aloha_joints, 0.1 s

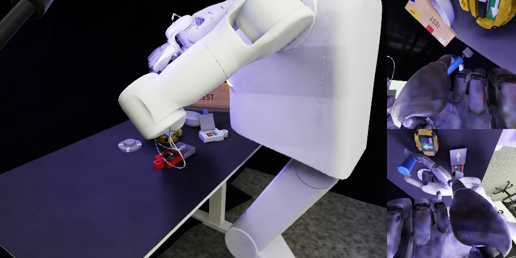R joints 108 -18 -25 90 -84 18 -7, 438 80 212, -2 3 -100, -74 -67 0, 35, tips -46 -75 199, -43 -116 198, -21 -78 100, -1 -80 94, 19 -83 88. L joints 49 -40 10 89 -75 -38 -17, 514 36 121, 39 -81 -43, 90 43 0, 17, tips -29 89 196, -29 116 197, -12 79 104, 7 80 96, 27 83 87. Camera -261 777 498, 57 -72 -40, -78 -62 0
[0.848, -0.690, 0.180, 1.557, -1.307, -0.655, -0.292, 0.18, -0.029, 0.089, 0.196, -0.029, 0.116, 0.197, -0.012, 0.079, 0.104, 0.007, 0.080, 0.096, 0.027, 0.083, 0.087, 1.881, -0.321, -0.429, 1.579, -1.460, 0.308, -0.125, 0.37, -0.046, -0.075, 0.199, -0.043, -0.116, 0.198, -0.021, -0.078, 0.100, -0.001, -0.080, 0.094, 0.019, -0.083, 0.088]

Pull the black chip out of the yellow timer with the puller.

[0.863, -0.630, 0.182, 1.508, -1.317, -0.677, -0.328, 0.00, -0.029, 0.089, 0.196, -0.029, 0.116, 0.197, -0.012, 0.079, 0.104, 0.007, 0.080, 0.096, 0.027, 0.082, 0.087, 1.852, -0.342, -0.406, 1.507, -1.340, 0.336, -0.316, 0.40, -0.046, -0.076, 0.198, -0.042, -0.116, 0.197, -0.021, -0.078, 0.099, -0.001, -0.080, 0.094, 0.019, -0.083, 0.088]
